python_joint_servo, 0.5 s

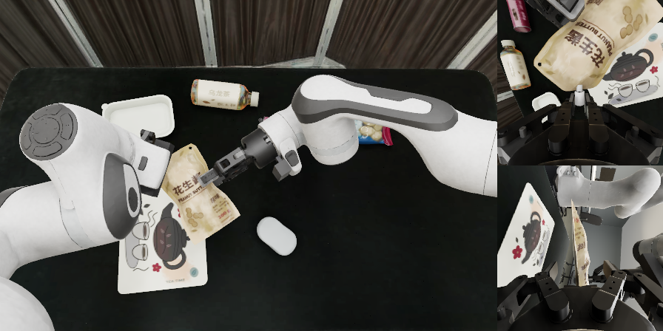R joints -51 67 69 -124 18 120 96, 383 87 174, -57 81 -13, -21 1 98, 74. L joints 19 -25 -29 -162 -29 151 75, 404 203 191, 24 -7 -97, -93 25 -25, 15. Camera 157 -9 857, 37 2 -93, 5 -100 0
right.servo_j([-0.885, 1.174, 1.200, -2.157, 0.313, 2.103, 1.670])
right.gripper.move(0.074)
left.servo_j([0.338, -0.443, -0.514, -2.834, -0.509, 2.644, 1.309])
left.gripper.move(0.015)

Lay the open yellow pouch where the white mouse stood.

right.servo_j([-0.867, 1.183, 1.210, -2.185, 0.325, 2.156, 1.661])
left.gripper.move(0.000)
